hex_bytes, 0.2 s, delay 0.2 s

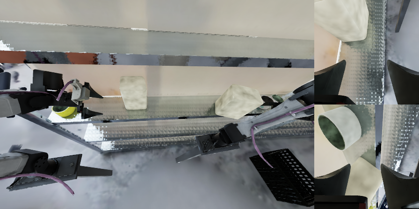R 676 495 329, 1 82 57, -1 57 -82, 64. L -247 443 287, 86 44 26, 17 23 -96, 87. Camera 557, 7 82 57, 100 -8 0

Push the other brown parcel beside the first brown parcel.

76A8668427AE75A87542C800800800800800800003
